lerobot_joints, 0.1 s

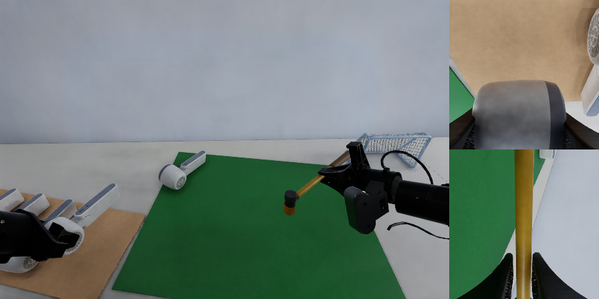R joints -16 106 -32 -66 -56 -73, 384 -220 132, 70 56 -44, 30 33 90, 13. L joints 31 68 -26 -40 35 -107, 246 308 95, 50 -18 -84, 33 94 0, 51. Camera 11 5 470, 81 1 -59, 2 -100 2
{"right_j1.pos": -16.4, "right_j2.pos": 105.6, "right_j3.pos": -32.4, "right_j4.pos": -65.9, "right_j5.pos": -56.3, "right_j6.pos": -72.5, "right_grip.pos": 13, "left_j1.pos": 31.4, "left_j2.pos": 67.6, "left_j3.pos": -26.1, "left_j4.pos": -40.5, "left_j5.pos": 35.0, "left_j6.pos": -106.6, "left_grip.pos": 51}

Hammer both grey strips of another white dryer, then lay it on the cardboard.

{"right_j1.pos": -18.2, "right_j2.pos": 106.1, "right_j3.pos": -33.1, "right_j4.pos": -67.9, "right_j5.pos": -57.5, "right_j6.pos": -71.9, "right_grip.pos": 0, "left_j1.pos": 37.6, "left_j2.pos": 68.4, "left_j3.pos": -22.7, "left_j4.pos": -44.0, "left_j5.pos": 31.9, "left_j6.pos": -102.3, "left_grip.pos": 47}
